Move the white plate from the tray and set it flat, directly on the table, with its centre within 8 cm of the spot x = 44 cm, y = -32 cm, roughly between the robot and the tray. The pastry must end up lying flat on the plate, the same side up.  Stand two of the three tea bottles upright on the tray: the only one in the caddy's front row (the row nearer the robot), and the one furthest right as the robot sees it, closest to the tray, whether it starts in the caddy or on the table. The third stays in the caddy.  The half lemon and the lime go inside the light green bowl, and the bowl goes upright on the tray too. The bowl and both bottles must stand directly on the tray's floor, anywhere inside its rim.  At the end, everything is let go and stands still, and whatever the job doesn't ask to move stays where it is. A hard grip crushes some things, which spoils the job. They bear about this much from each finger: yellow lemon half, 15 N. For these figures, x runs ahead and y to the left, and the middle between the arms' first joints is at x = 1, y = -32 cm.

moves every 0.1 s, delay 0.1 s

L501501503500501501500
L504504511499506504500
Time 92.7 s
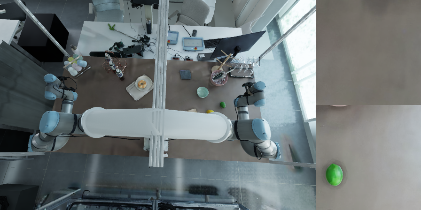C572 R716837375514599501598486514088 L284832380493600498598508519088

L509508523498512508500
L518513539496521512500
L529519556495529517500
L545526573495537520500
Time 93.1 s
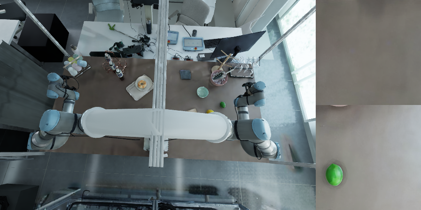C572 R716837375514599501598486514088 L287834386485599498599515508088

L565534587496545523500
L590542598497551525500
L577535578499541519500
L599541579500544518500
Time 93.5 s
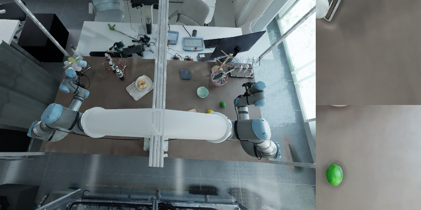C572 R716837375514599501598486514088 L303842406466594504590534472088

L577530556501532512500
L605539560502538513500
L637547560504544513500
L618539548504537510500
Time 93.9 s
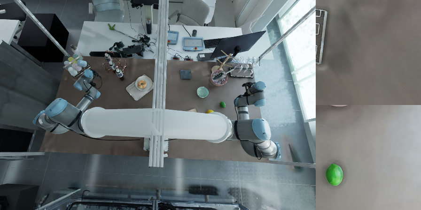C572 R716837375514599501598486514088 L326851420459589517572544447088

L591529533503527507500
L614534528505531506500
L648541522507537506500
L629535516506532504500
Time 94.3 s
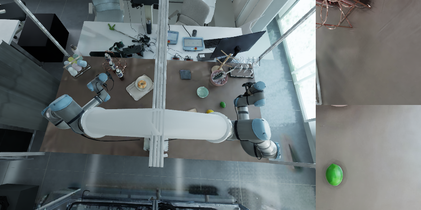C572 R716837375514599501598486514088 L354859428460586532552550431088

L600527510505524503500
L621529500506526501500
L649532488507531500500
L629527488506526500500
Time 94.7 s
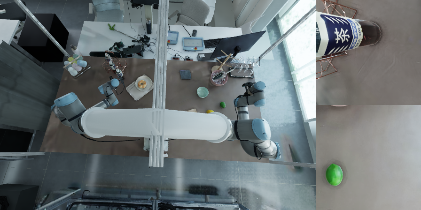C572 R716837375514599501598486514088 L383867429467583545533555423088

L598520488505520499500
L612520478506521498500
L629519466507523497500
L609516470506520497500
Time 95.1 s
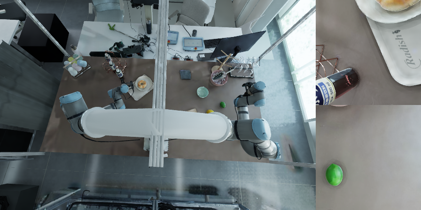C572 R716837375514599501598486514088 L412873424478581555518559421088

L619514460506521496500
L613511456506519495500
L604508456506517495500
L584505462505513495500
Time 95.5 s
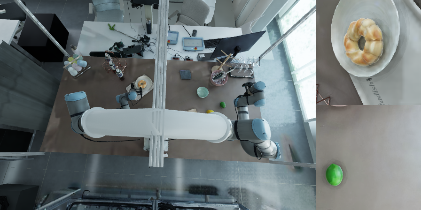C572 R716837375514599501598486514088 L440876414491578562506562422088

L557503473503509497500
L534502483502505498500
L518501491501503499500
L509501496
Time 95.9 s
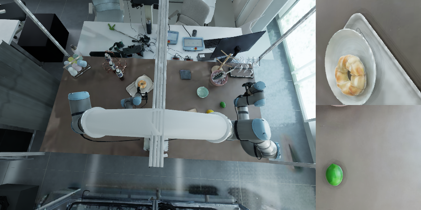C572 R716837375514599501598486514088 L453877407497577564503564423088

L505500498
L503500499
hold
hold
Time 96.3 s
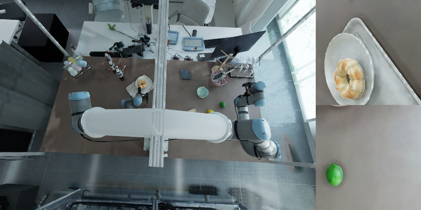C572 R716837375514599501598486514088 L454877406498577564502564423088

hold
hold
hold
L503504504500500500460
L506507507500500500460
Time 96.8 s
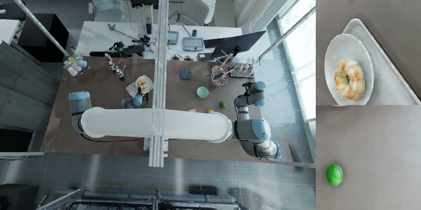C572 R716837375514599501598486514088 L454877406498577564502564423088

L510510510500500500460
L512512513
L512513514500500500462
L513513515500500500477
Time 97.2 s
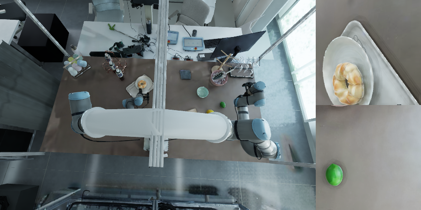C572 R716837375514599501598486514088 L456879408498577564502564423056

L511514516500500500492
L508515517500500500493
L506516517
L505516518
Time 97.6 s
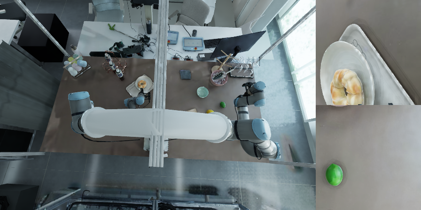C572 R716837375514599501598486514088 L459883412498577564502564423040

L504517518
L504516517
L502514515500499500486
L501513512500499500486
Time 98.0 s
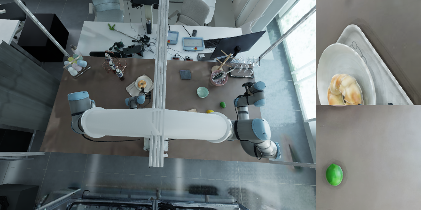C572 R716837375514599501598486514088 L461888416498577564502564423040

L500511510500499500477
L500510508500500500477
L499509506500500500485
L499508505500500500491
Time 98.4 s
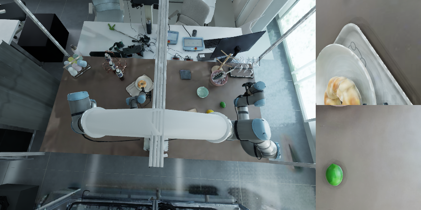C572 R716837375514599501598486514088 L461890417498577564502564423022

L499505504500500500479
L499503503500500500483
L499501502500500500483
L499500502500500500483
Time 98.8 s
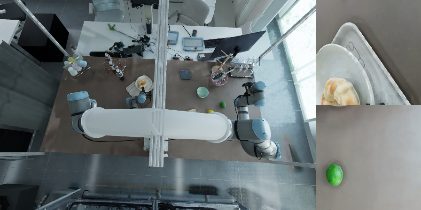C572 R716837375514599501598486514088 L461892418498577564502564423009

L499500502500500500492
L499500501500500500495
L499500501500500500495
L499500500500500500495
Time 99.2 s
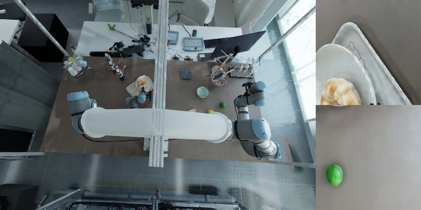C572 R716837375514599501598486514088 L461892419498577564502564423006

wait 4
L501483498
L502465496
L514453482500508500495
L524446468500516500495
L522458470500515500495
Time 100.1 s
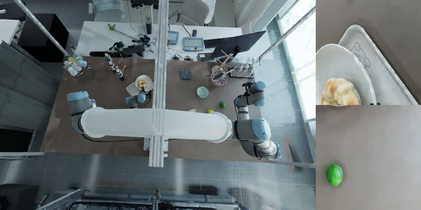C572 R716837375514599501598486514088 L462884417500577564500564423006

L519472475500512499495
L512484484500507499495
L507492491500504499495
L504496495
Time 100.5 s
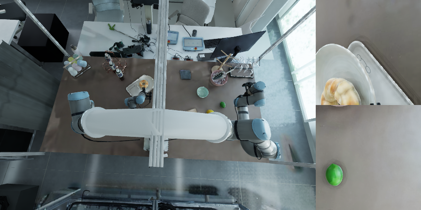C572 R716837375514599501598486514088 L466877411506577564492564424006

L503498497
L502499498
hold
hold
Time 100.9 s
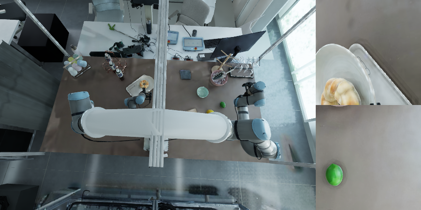C572 R716837375514599501598486514088 L466876410508577564492564424006

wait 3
L506503494499503501495
L522510475499513501495
L543518449498526501495
L561524422498539501495
L569526403499547500495
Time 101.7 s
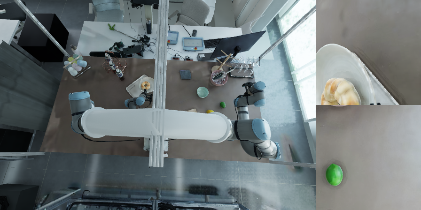C572 R716837375514599501598486514088 L473879402516578561481563425006

L567523398501547500495
L554516413502540499495
L536510438502527499495
L521506462501516499495
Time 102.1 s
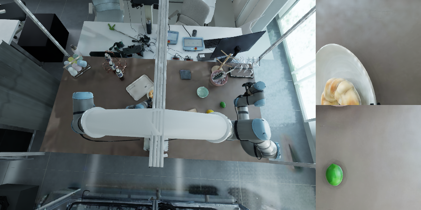C572 R716837375514599501598486514088 L487884379537577552456564437006

L511503480501509500495
L505502491500504500495
L502501496
hold
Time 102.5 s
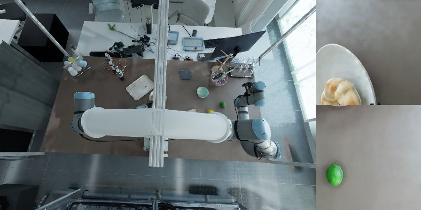C572 R716837375514599501598486514088 L490885374541577549451564440006

hold
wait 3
L499506501
L499512501
L500517501
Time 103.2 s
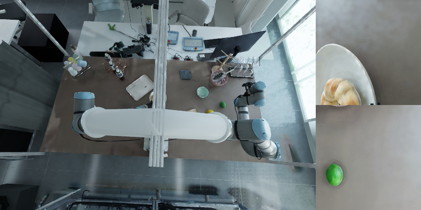C572 R716837375514599501598486514088 L490886374541577549451564441006

L501517500
L502514500
L502512500
L502510500
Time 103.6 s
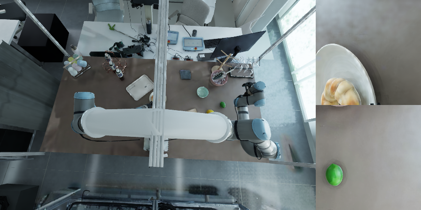C572 R716837375514599501598486514088 L489890374541577549451564440006

L501508500
L501506500
L501505500
L502503500501500499514
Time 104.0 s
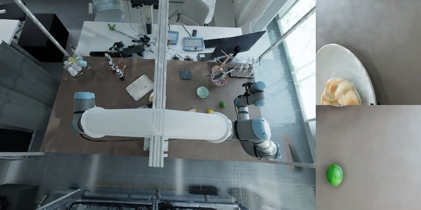C572 R716837375514599501598486514088 L489892374541577549451564440006

L502501501501500499509
L501501500500500500509
L501500500500500500509
hold
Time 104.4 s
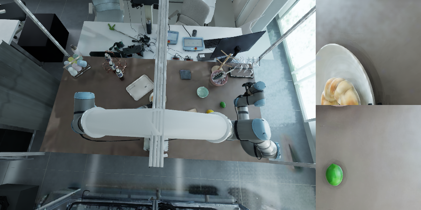C572 R716837375514599501598486514088 L489893374541577549451564441017

hold
hold
hold
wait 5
L500498500500500500512
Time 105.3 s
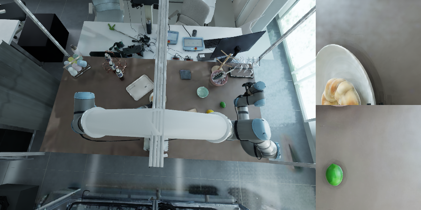C572 R716837375514599501598486514088 L490892374541577549451564441015

L499495499500500500512
L493480492500500500540
L487467485500500500540
L484453481500500500538
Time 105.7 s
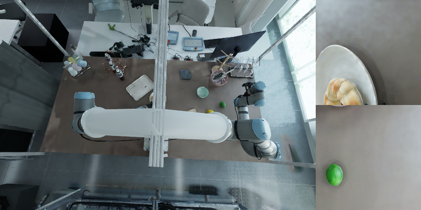C572 R716837375514599501598486514088 L489889373541577549451564441027

L484443481500500500533
L488454486500500500524
L491467491500500501509
L495481495
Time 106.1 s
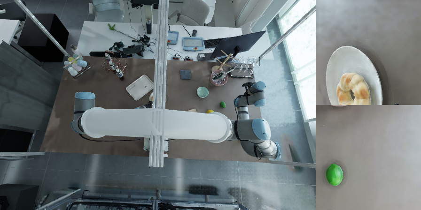C572 R716837375514599501598486514088 L486877369541577549451564441060

L496491497
L498497498
L498499499
hold
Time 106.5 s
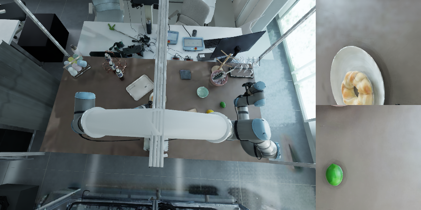C572 R716837375514599501598486514088 L485875368541577549451564441060

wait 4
L500501501
L498501505499498499500
L494500510498495498500
L490499517497491497500
L485498525495486496500
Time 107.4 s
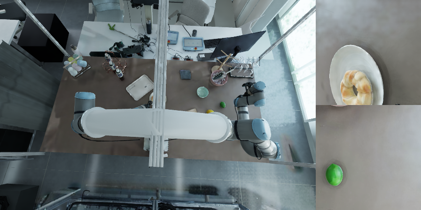C572 R716837375514599501598486514088 L485875369541577549452564440060

L479498532494482495500
L474497538493478494500
L469495544492475493500
L464493549491471491500
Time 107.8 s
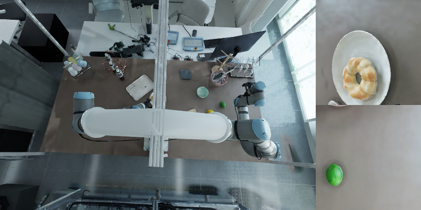C572 R716837375514599501598486514088 L480874377536578551466562429060

L459491553490468490500
L455489556490465489500
L451487559490462488500
L446484561490459487500
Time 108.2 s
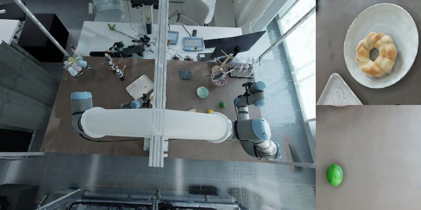C572 R716837375514599501598486514088 L471873391528580553491557418060

L442482562490456486500
L438480562491454485500
L435477561492452484500
L433475559493451483500
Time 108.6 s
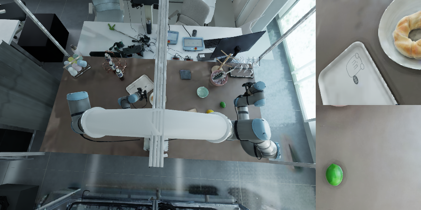C572 R716837375514599501598486514088 L457869406517582554528549417060

L431473557494450482500
L429472554495449482500
L428470551496448482500
L428469548496448482500
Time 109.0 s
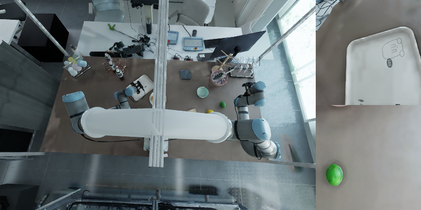C572 R716837375514599501598486514088 L441863420506584554566537435060

L429468544497449482500
L430467540498450482500
L433467536500452482500
L435467532501454483500
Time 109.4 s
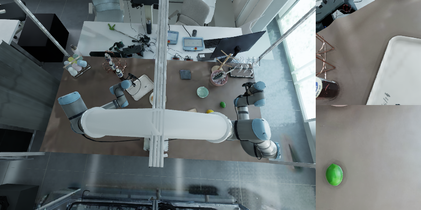C572 R716837375514599501598486514088 L425856431496585552592524468060

L439469528501456484500
L443470524501459485500
L448472520502462487500
L453474517502466488500
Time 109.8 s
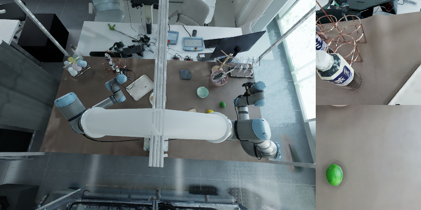C572 R716837375514599501598486514088 L410849439489586550599511503060

L459477514502470490500
L466480511502475491500
L473484508502480493500
L480488506501485495500
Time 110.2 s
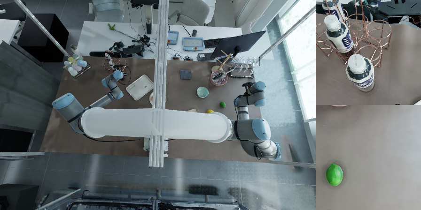C572 R716837375514599501598486514088 L401844442484587547596503527060

L487492504501491497500
L492494502500494498500
L496496501500497499500
L498497501
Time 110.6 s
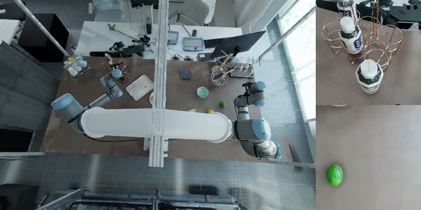C572 R716837375514599501598486514088 L398842443483587546594500535060

L499498501
L500498501
L501498501
L501498501
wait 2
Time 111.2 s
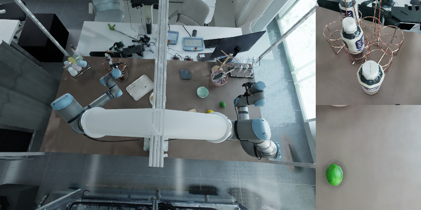C572 R716837375514599501598486514088 L398842443482587546594500535060

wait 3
L497501505
L494501510
L491501515
L489501519
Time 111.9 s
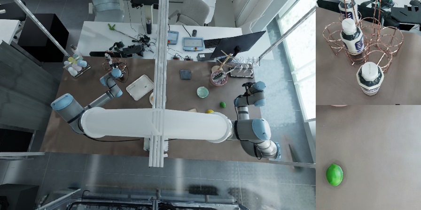C572 R716837375514599501598486514088 L397841445483587546594500535060

L489501521
L488501522
L489501520
L490505519
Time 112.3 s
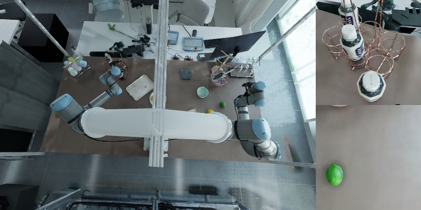C572 R716837375514599501598486514088 L395841450483587546594500535060

L490509518
L491513518
L491515517
L491516517
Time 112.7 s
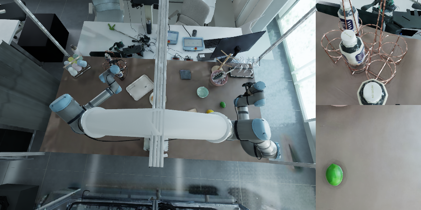C572 R716837375514599501598486514088 L393843454483587546594500535060

L491516517
L493514514
L494512512
L496511509
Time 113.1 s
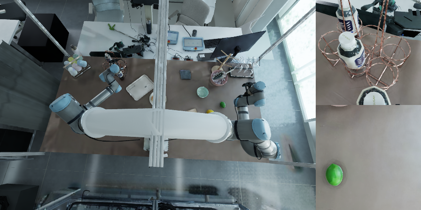C572 R716837375514599501598486514088 L391847458483587546594500535060

L496510507
L497509505
L498507504
L498506503
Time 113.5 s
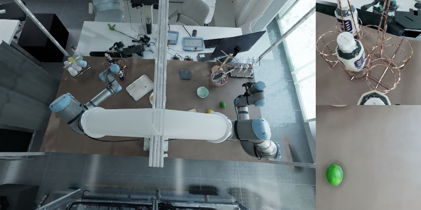C572 R716837375514599501598486514088 L391849459483587546594500535060

L499504502500500500460
L499503501500500500460
L500502500500500500460
L500502500
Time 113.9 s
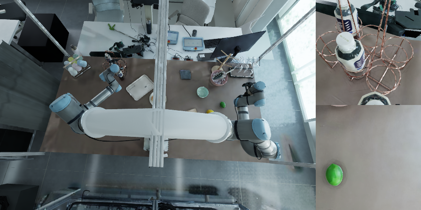C572 R716837375514599501598486514088 L391850460483587546594500535050

L500502500500500500460
L500501500500500500474
L499502499500500500476
L499502499500500500477
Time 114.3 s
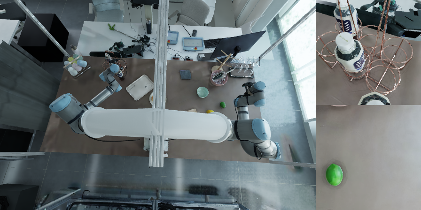C572 R716837375514599501598486514088 L391850460483587547594500535032

L499502499500500500477
L499502499
L499502499
L499502498
L499502498
L499482498
L499462498
L499462498
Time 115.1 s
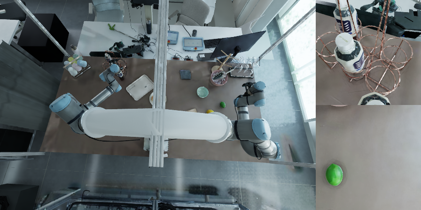C572 R716837375514599501598486514088 L391849460483587546594500535032

L499466501
L501478501
L501487501
L500492501
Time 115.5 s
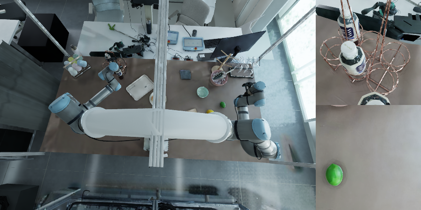C572 R716837375514599501598486514088 L390842460483587546594500535032

L500494501
L500496501
L500497500
hold
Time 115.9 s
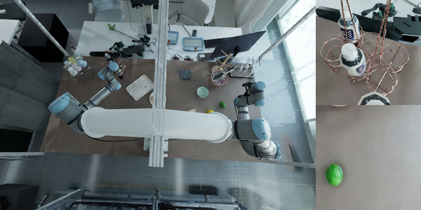C572 R716837375514599501598486514088 L390840460483587547594500535032

hold
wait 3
L515504491
L552507468499499501490
L599510432
